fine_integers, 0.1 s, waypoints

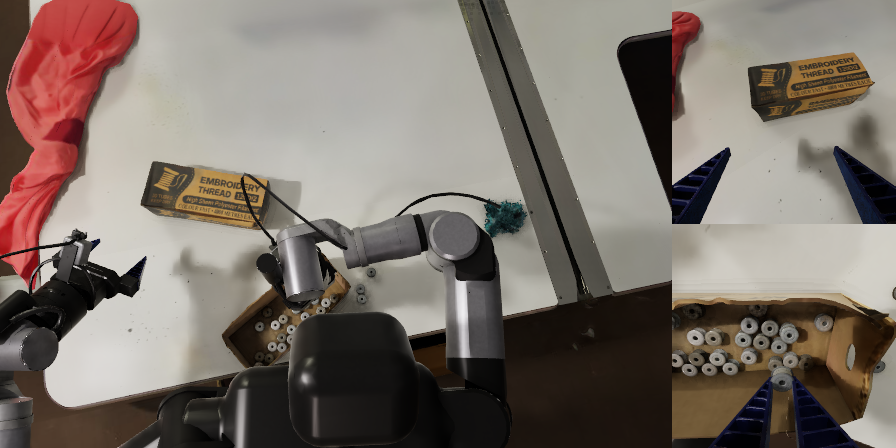R 254 29 87, 0 -1 -100, 64 -77 1, 20. L 339 417 222, 74 -31 -60, -39 -92 -1, 103. Camera 71 -1 1221, 29 -2 -96, -5 -100 1
25366,2906,8711,29486,10639,-50,2024,33902,41717,22204,26079,-5344,13114,10340

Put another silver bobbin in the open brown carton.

25221,2846,6199,29510,10552,-145,847,33902,41717,22204,26079,-5345,13114,10340
